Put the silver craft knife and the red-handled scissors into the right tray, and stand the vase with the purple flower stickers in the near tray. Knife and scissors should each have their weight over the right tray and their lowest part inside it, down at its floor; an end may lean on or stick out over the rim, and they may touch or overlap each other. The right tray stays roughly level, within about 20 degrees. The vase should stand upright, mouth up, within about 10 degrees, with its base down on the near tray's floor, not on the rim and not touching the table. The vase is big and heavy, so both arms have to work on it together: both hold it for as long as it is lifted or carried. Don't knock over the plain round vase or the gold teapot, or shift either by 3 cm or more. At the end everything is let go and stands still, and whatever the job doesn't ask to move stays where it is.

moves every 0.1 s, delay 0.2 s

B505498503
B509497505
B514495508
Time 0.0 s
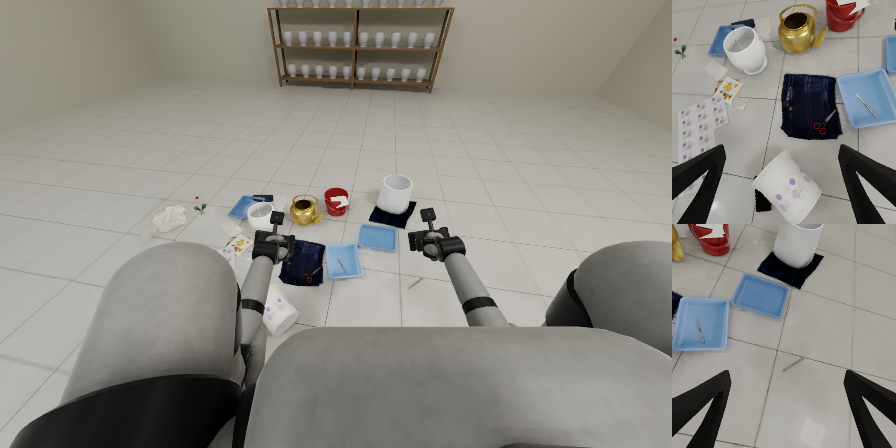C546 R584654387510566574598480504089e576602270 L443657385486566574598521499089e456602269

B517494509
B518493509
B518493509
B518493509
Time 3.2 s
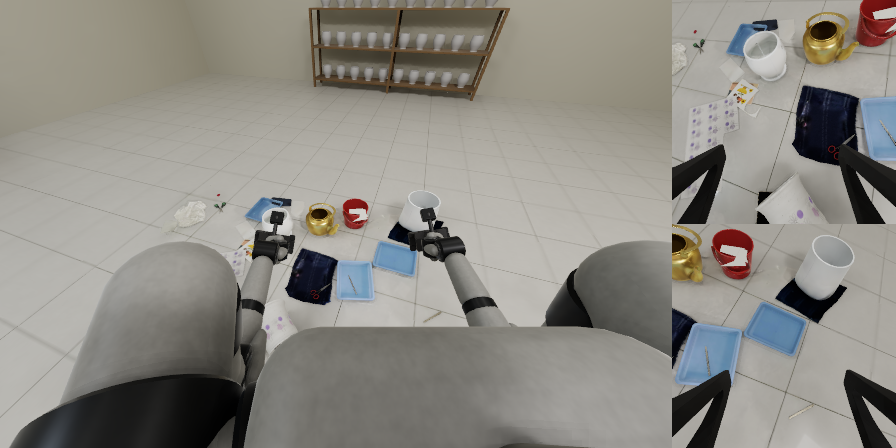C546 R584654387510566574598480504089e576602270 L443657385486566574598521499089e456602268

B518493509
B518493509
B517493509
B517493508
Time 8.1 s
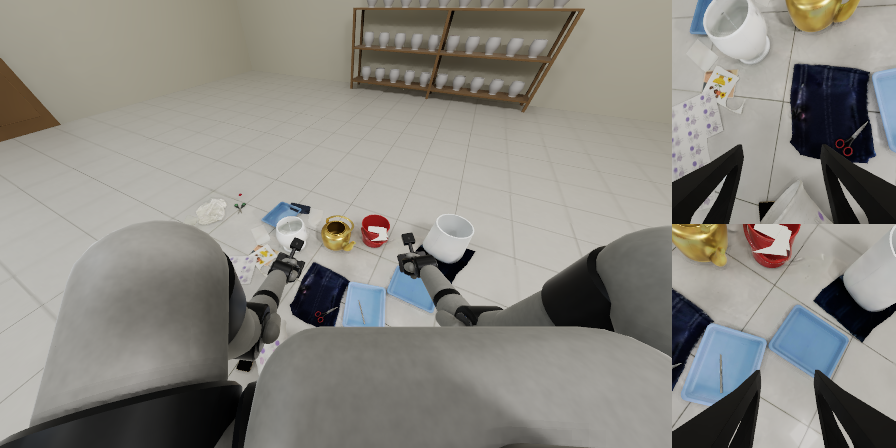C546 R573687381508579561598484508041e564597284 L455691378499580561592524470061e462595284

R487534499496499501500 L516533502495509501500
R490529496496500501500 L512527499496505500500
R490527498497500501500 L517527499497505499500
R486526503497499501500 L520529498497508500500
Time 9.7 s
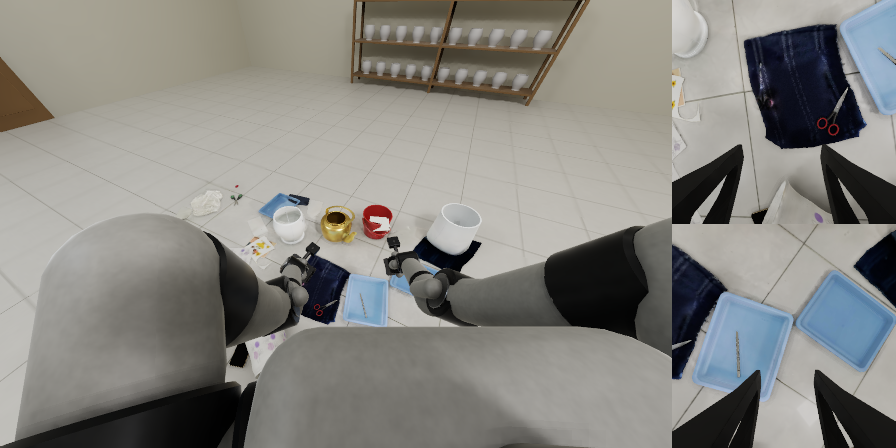C546 R560693378504587549599489512041e553588295 L467697376510589545580520444061e474591292

R490522499497499502500 L511524500496505501500
R493516503498500501500 L507516501498503501500
R491520500498499501500 L510520500497504500500
R493515501498500500500 L506515497498502500500
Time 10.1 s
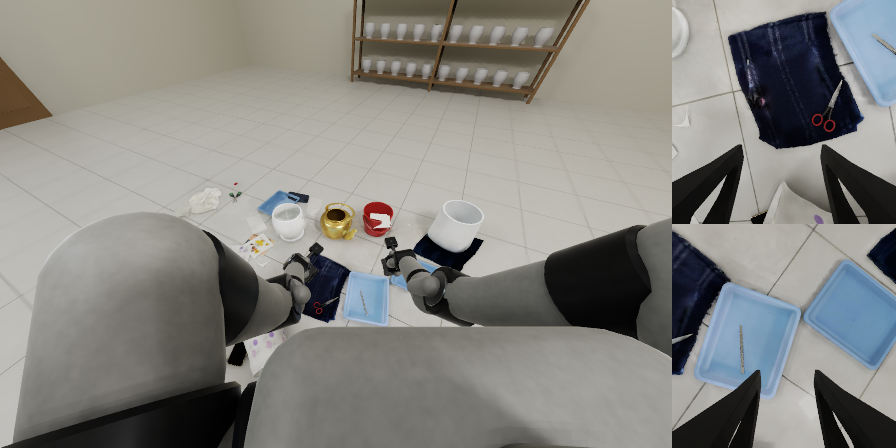C546 R558693377503589545599490513041e552588295 L470696376510591541576519438061e475590293

R491521499497499501500 L508523497497504501500e497511511
R493516502497500501500 L500512504499504502500e495502516
R491523499497499501500 L506522500497504500500e498516509
R496517503498500500500e494518503 L505517498497503500500
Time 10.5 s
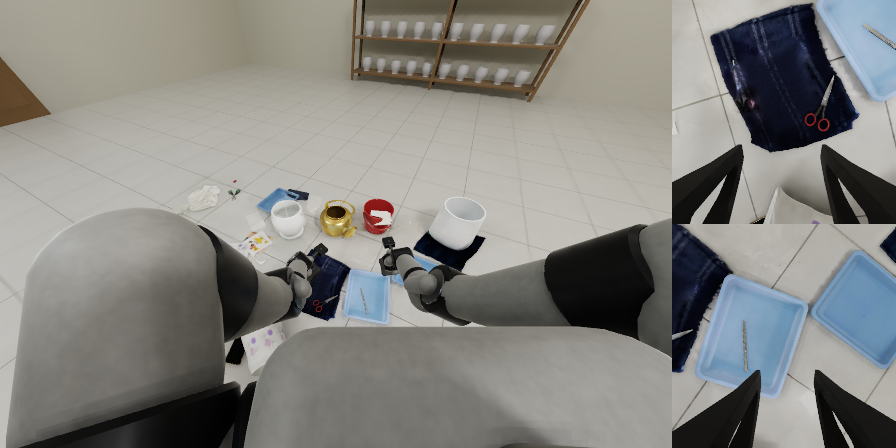C546 R555693376502591542599492514041e551587296 L473696375512592537572518433061e475587296

R494523498497500501500 L503518501499503502500
R487529494497499502500 L510526498497506501500
R491521500498500501500 L506519503499505501500
R488525497497500501500 L508525497496504501500
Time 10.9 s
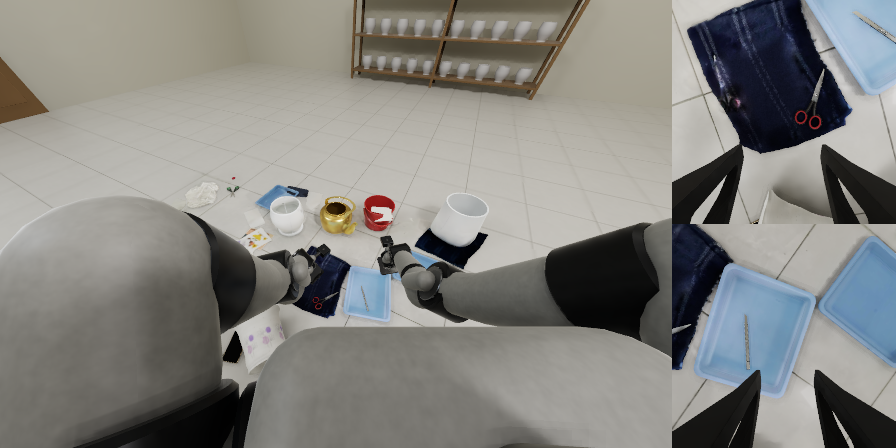C546 R554692376502592539599492515041e549586297 L476695373513594532569514429061e474581300

R491517501497500500500 L507520496497503500500
R491519501497500500500 L507517501498504501500
R490523500498499501500 L510524499497505501500
R491520500498499501500 L507517504499504501500
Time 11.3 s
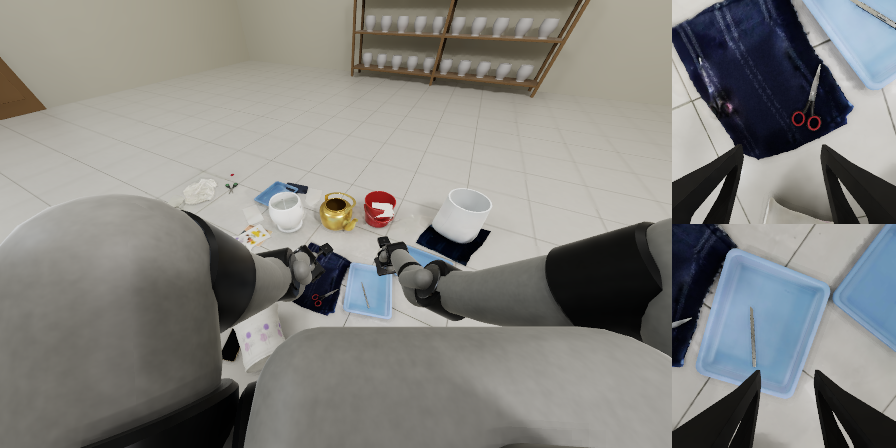C546 R550692374501594535599494515041e548586297 L478695372514595527565512425061e475580301

R489526495497499501500 L511524499497505501500
R492519500497500500500 L507520496497504500500
R491518501497500500500 L508518498498503500500
R490523500498499501500 L509523500497505501500
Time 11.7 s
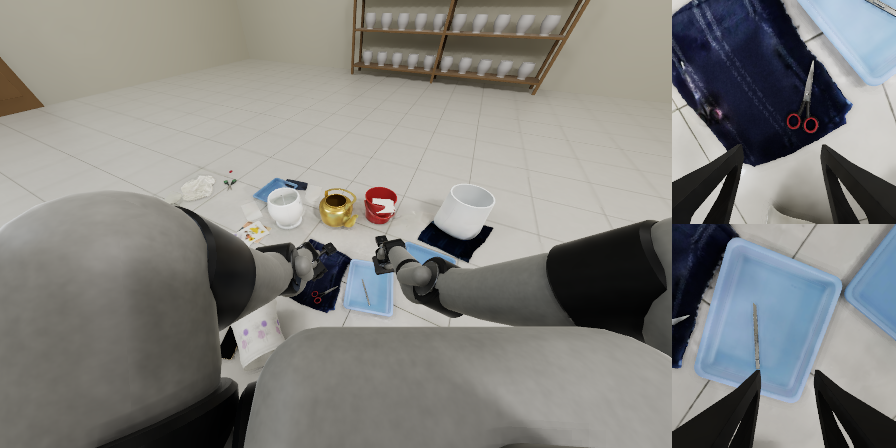C546 R548691373500595531599495515041e547584298 L480693372514596523560510421061e475578303

R493518502498499500500 L507515506499504501500
R492524497497499501500 L511523499497505500500
R492517501498499500500 L507520495497503500500
R491516501498499500500 L507516499499503501500
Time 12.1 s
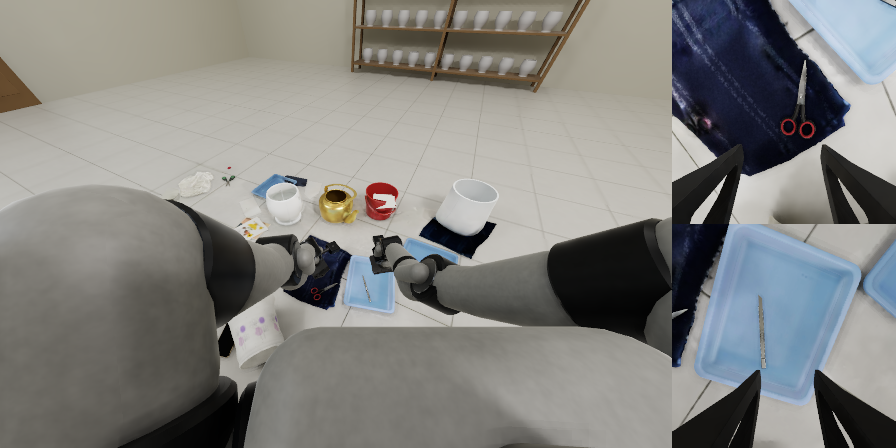C546 R545690372499596528599496515041e546583299 L483691371514597519555508417061e476575305

R489521498498499501500 L509521498498504501500
R492517500498499500500 L508514504499503501500
R492522498496499500500 L509518501498504501500
R491522500496499500500 L508522496496505501500
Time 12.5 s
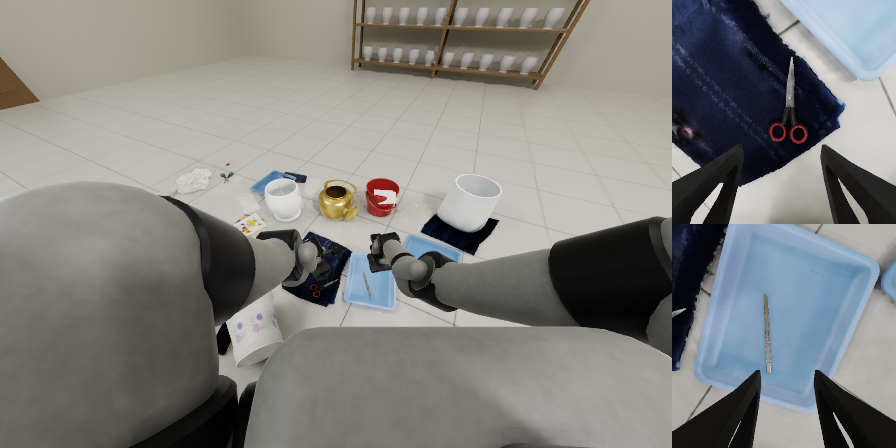C546 R542688372498597525599498516041e545582300 L485690370514598515552506415061e477573306

R492517502 L506517499497504501500
R492517500497500501500 L505514501499503501500
R494514502 L505512502499503501500
R493514502499499501500 L506513502499503500500
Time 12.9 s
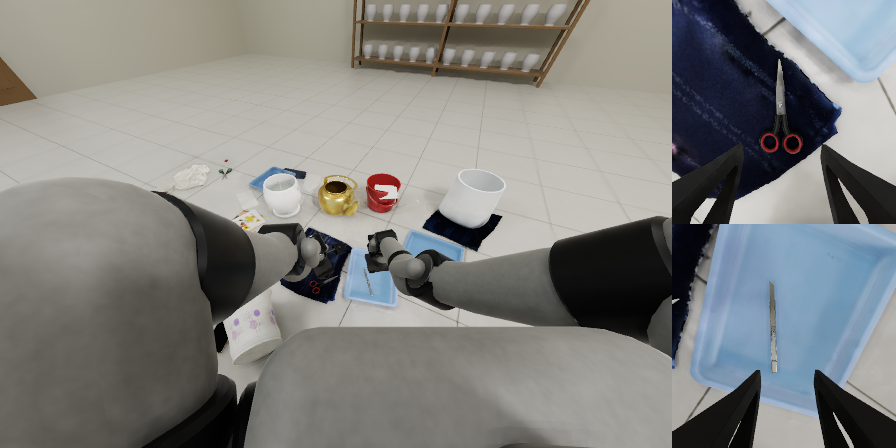C546 R540687370498598520599498516041e544581300 L488688369514599510547502412061e478570308

R494512500 L506511500499503500500
R494510500499499501500 L505509501499503501500
R494509499 L505507501499503501500
R494508500498499500500 L505507500
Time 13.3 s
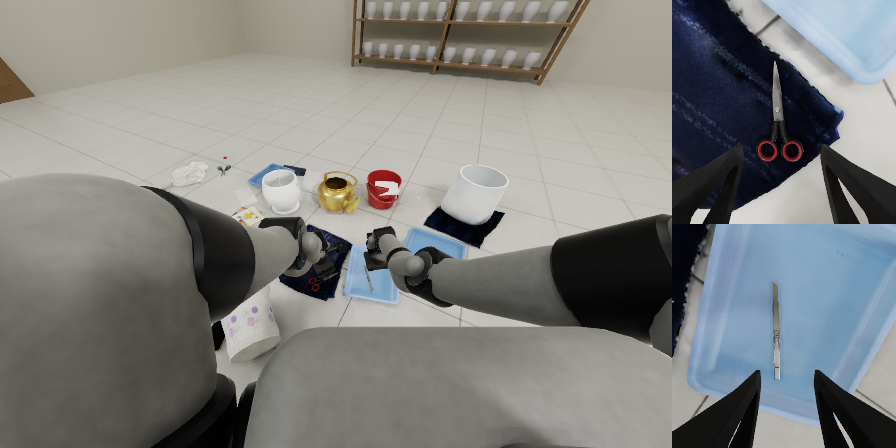C546 R539685371498598519599499516041e543580301 L489686369513599508545501411061e479568309

R494508499 L503507500499502501500
R495507501 L503506502
R497504501 L503503502
R498503500 L503503499
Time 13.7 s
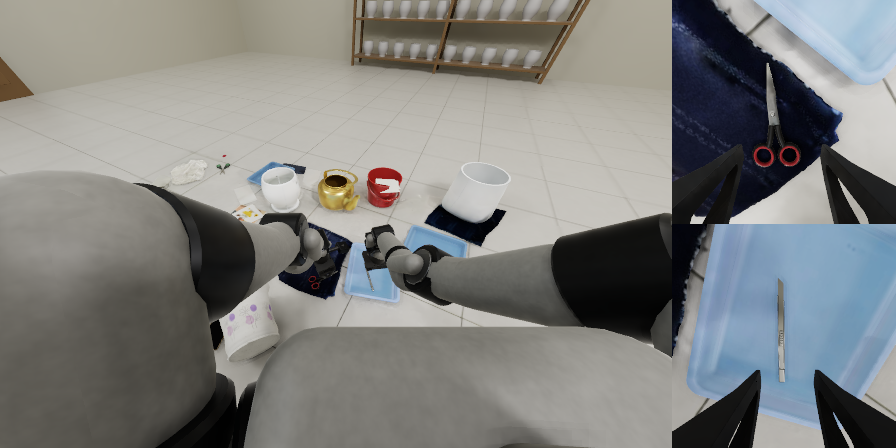C546 R537684370497598518599500517041e543580301 L490685368513599507543501410061e480566309

L502500501
L502499501
L501499501
hold
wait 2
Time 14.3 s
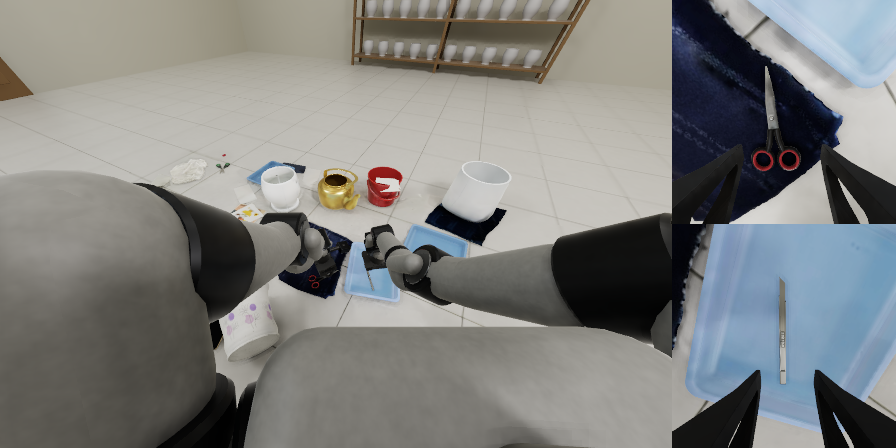C546 R537684370497598517599500517041e543580301 L490685368513599506542500409061e480566310

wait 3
L499502501e500505498
L499504504e499511495
L497507506e497519491
L495512504499498499500e496527487
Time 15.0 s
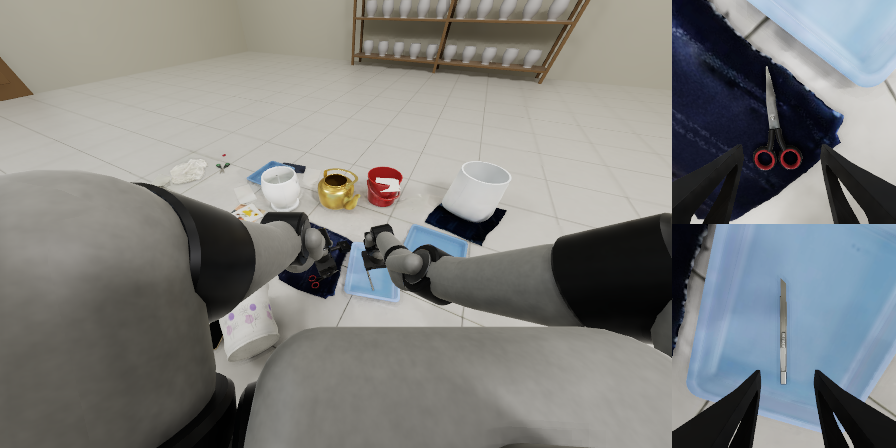C546 R537684371498598517599499517041e542580301 L491684369512599507541501409061e480567309

L490517499498497499500e495533482
L491516497498497499500e496535479
L493514495498497499500e498536476
L493511493499497499500e498535474
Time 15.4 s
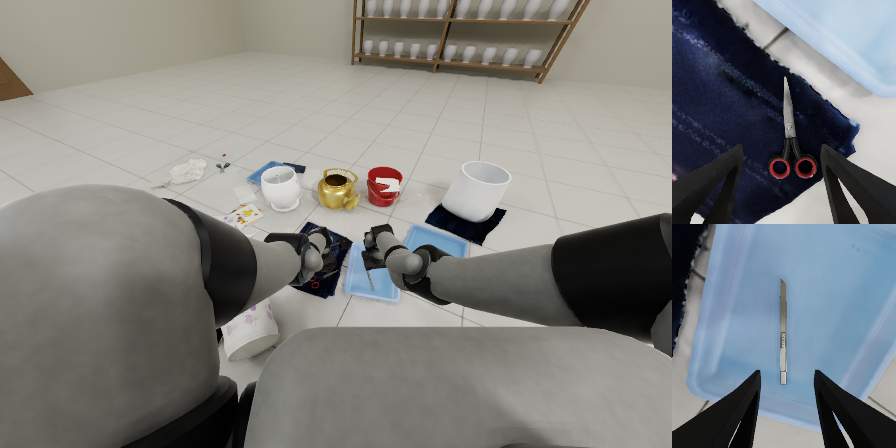C546 R537684371498598517599499517041e542580301 L491686374513599508542502409061e480576304

L495510490499497499500e498532473
L496508487499497499500e499528473
L497505487499497498500e499525475
L498504488e499519480
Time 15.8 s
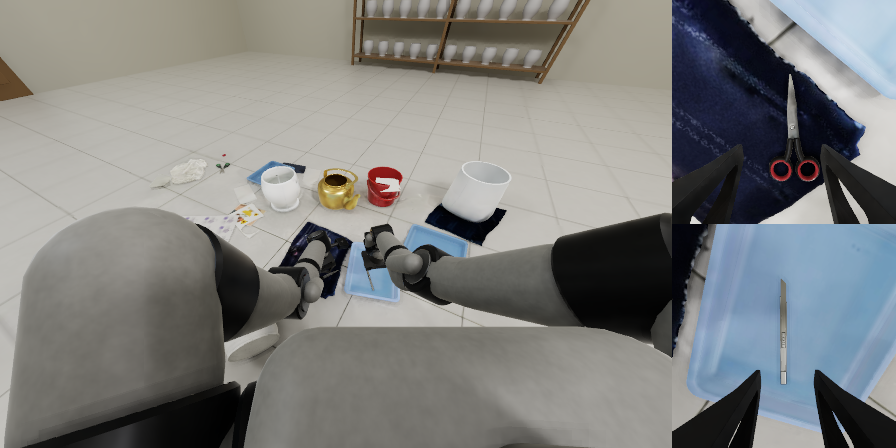C546 R537684371497598517599499517041e542580301 L489687374514599509545502411061e479588295

L496505489e500512487
L497505492e499506493
L497504495
L496504496
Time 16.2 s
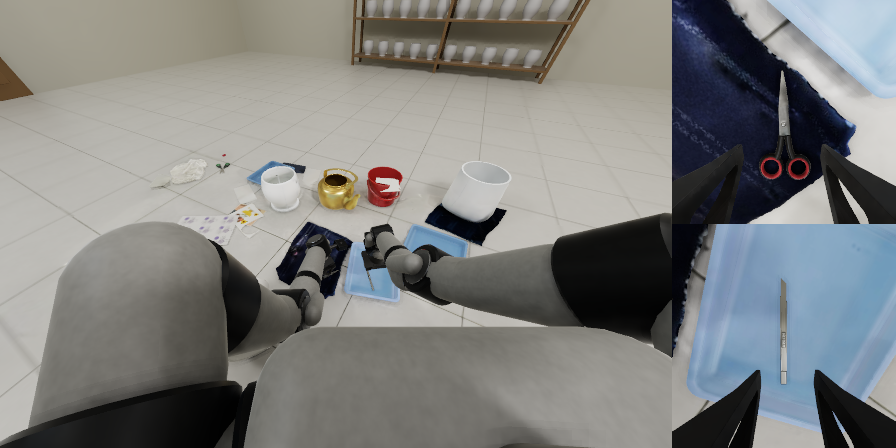C546 R537684371497598517599500517041e542580301 L489687372516598509547501412061e480594289

L496504497
L497504497
L498503497
L499502498
